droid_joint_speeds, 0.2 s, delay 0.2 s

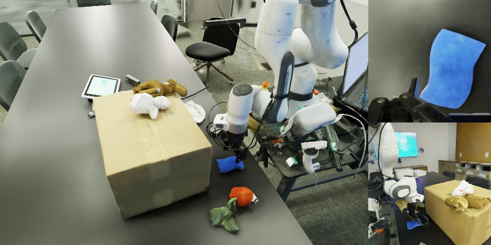R joints 18 24 4 -151 0 177 8, 370 150 62, 0 0 -100, -23 97 0, 85. Camera 735 798 845, -17 -75 -64, -97 23 0

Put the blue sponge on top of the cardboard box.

[-0.06, 0.09, 0.04, 0.05, 0.01, 0.03, -0.03, 0.04]
